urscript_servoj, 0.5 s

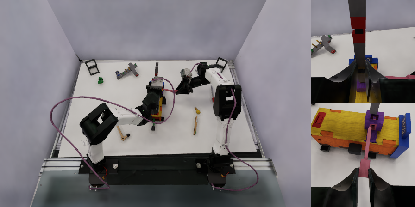R joints 5 125 100 -65 -70 -92, 405 -124 118, -8 94 -34, 99 10 4, 17. L joints -51 106 57 53 -46 5, 404 3 196, 100 -9 4, -8 -100 -4, 14. Camera -184 -1 961, 51 1 -86, 0 -100 -1
servoj([0.0917, 2.1821, 1.7452, -1.1396, -1.2178, -1.6078]) # right
rq_move(210) # right
servoj([-0.8985, 1.8571, 0.9866, 0.9286, -0.8031, 0.0795]) # left
rq_move(217) # left

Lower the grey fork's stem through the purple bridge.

servoj([0.0885, 2.1917, 1.7481, -1.1299, -1.2519, -1.6167]) # right
rq_move(255) # right
servoj([-0.8971, 1.8805, 0.9705, 1.0447, -0.8094, 0.0946]) # left
rq_move(255) # left
